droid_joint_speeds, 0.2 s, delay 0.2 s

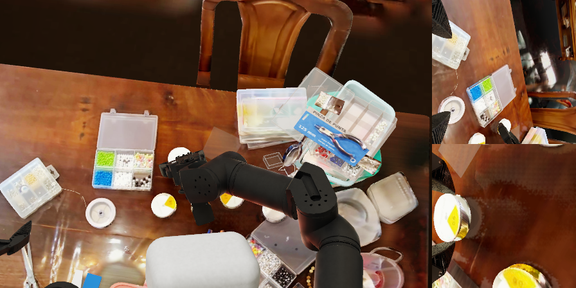R joints 110 -176 -76 -67 68 -23 44, 498 117 22, 45 23 -86, -46 89 0, 63. L joints 33 8 61 -139 1 45 -77, 265 449 221, 75 -30 -59, -36 -93 2, 92. Camera -29 -44 1565, 35 4 -93, 12 -99 0

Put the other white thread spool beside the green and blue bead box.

[0.00, 0.00, 0.00, -0.01, 0.01, 0.00, 0.01, 0.18, 0.00, 0.00, 0.00, 0.00, 0.00, 0.00, 0.00, 0.00]
